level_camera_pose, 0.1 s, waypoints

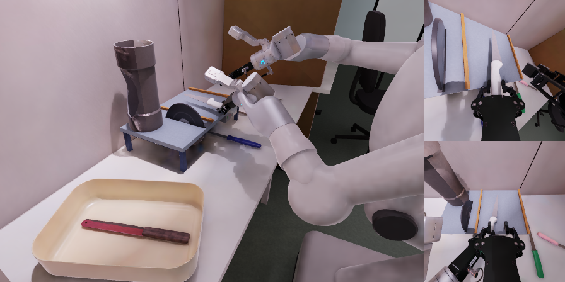R 51 306 909, -71 58 40, 49 0 87, 37. L 41 396 875, -37 55 75, 57 -51 65, 30. Camera 541, 0 54 84, 100 0 0
R513576477429558540549500587037 L510599469463555575557449565030

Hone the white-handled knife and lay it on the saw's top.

R513575477428557540549500587038 L508599471461556573560455567000
